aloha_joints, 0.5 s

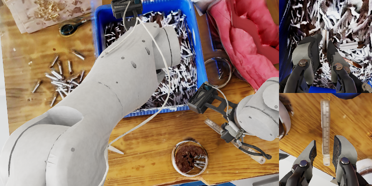R joints -9 -34 -6 -111 -14 16 68, 360 -203 58, 9 9 -99, 67 -74 0, 27. L joints -15 -109 60 -43 -87 35 -19, 595 -15 94, 46 4 -89, 9 -100 0, 7. Camera 190 45 962, 31 -5 -95, -15 -99 0
[-0.258, -1.894, 1.054, -0.756, -1.513, 0.617, -0.338, 0.06, -0.153, -0.585, -0.113, -1.935, -0.243, 0.282, 1.180, 0.22]

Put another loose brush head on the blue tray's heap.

[-0.134, -1.913, 1.004, -0.604, -1.351, 0.605, -0.404, 0.00, -0.123, -0.588, -0.149, -1.935, -0.226, 0.286, 1.164, 0.22]
